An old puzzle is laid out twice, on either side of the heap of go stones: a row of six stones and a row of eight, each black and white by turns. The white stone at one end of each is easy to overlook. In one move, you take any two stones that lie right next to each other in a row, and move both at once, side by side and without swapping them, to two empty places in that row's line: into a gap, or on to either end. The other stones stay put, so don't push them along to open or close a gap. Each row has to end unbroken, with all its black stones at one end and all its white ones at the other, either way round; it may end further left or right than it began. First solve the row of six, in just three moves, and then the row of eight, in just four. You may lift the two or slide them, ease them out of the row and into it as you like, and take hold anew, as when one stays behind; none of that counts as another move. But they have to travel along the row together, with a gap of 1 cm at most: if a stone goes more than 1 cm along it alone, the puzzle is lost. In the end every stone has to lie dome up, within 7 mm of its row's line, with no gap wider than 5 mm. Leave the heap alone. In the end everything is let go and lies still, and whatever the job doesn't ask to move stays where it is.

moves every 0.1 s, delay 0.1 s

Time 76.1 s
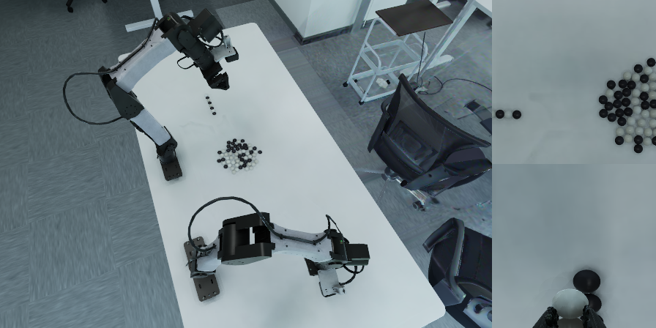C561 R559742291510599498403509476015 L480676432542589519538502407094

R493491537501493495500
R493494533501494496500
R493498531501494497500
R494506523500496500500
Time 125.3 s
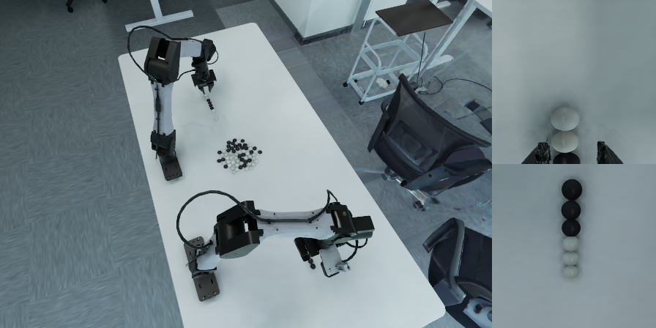C561 R554725300501600498407500463094 L453746484501600505595497532026

L499512498496477500500
L499515497495477501500
L498513497496483501500
L498511498497488501500
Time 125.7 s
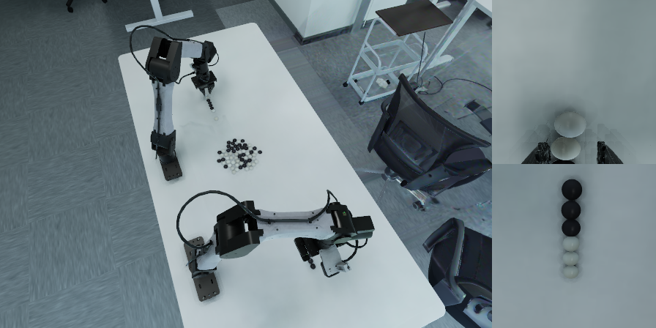C561 R554725300501600498407500463094 L452749483500600502588499547026

L499508499498492501500
L499508499498494501500
L499507499498495501500
L500505499498496500500
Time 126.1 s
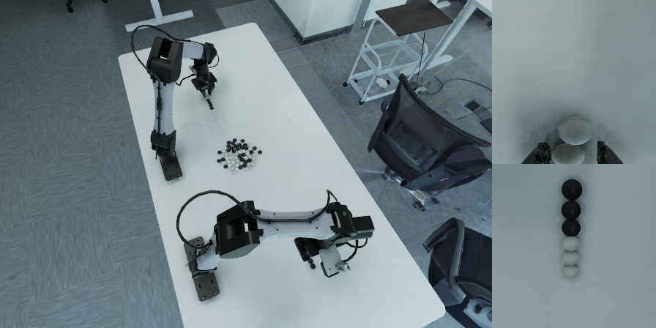C561 R554725300501600498407500463094 L452751482500600500586500551026

L500504500499496500500
L500503500499497500500
L500504500499497500500
L500503500
